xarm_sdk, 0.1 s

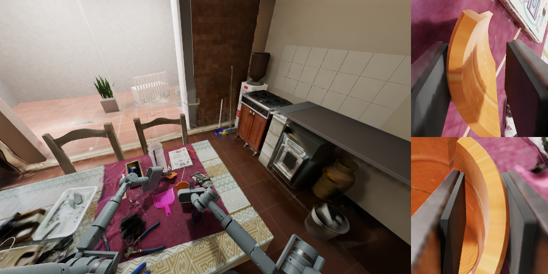R 570 103 84, 70 25 -67, 21 -97 -15, 18. L 692 268 44, 62 -52 -59, 46 -36 81, 29. Base. Camera 70 1 862, 80 1 -60, 1 -100 0
right.set_servo_cartesian([569.6, 102.5, 83.6, -167.6, -46.9, 3.0])
right.set_gripper_position(175)
left.set_servo_cartesian([692.2, 267.7, 44.2, 126.0, 0.7, 50.8])
left.set_gripper_position(280)
base.move(0.0, 0.0, 0.0)

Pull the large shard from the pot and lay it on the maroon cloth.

right.set_servo_cartesian([569.6, 102.7, 83.7, -167.5, -46.9, 2.9])
right.set_gripper_position(0)
left.set_servo_cartesian([692.4, 267.9, 43.8, 126.0, 0.7, 50.9])
left.set_gripper_position(447)
